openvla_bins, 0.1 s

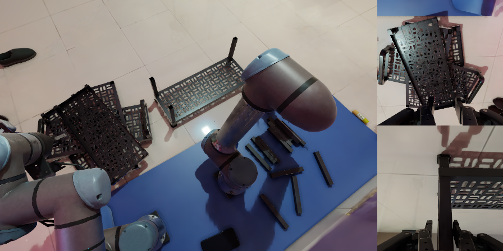R 368 -315 1054, -46 -48 75, -85 48 -22, 35. L -423 55 609, -25 0 97, -86 45 -22, 36. Camera 1003, 0 -40 -92

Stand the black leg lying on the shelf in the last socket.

128 128 128 128 128 128 107 128 128 128 128 128 128 106
